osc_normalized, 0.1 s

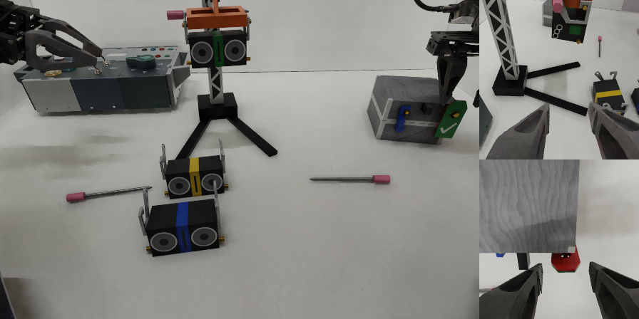R 330 -357 101, -1 1 -100, -17 -99 -1, 43. L 332 232 178, 15 -92 -36, -99 -16 -1, 35. Camera -108 0 315, 79 2 -61, 1 -100 -2

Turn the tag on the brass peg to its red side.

[0.003, 0.000, -0.019, 0.000, 0.000, 0.000, -0.32, 0.000, 0.000, 0.000, 0.000, 0.000, 0.000, -0.06]
